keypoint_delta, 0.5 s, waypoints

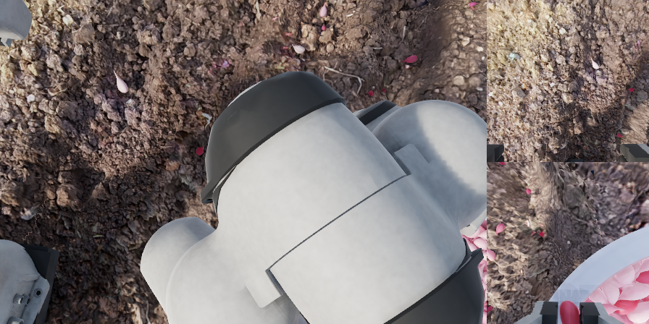R 279 951 198, -2 100 -1, 82 1 -58, 15. L -382 742 389, 0 100 -2, 99 0 -14, 78. Camera 1161, 0 96 26, 100 0 0

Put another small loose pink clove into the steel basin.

R526497391508500500499500503
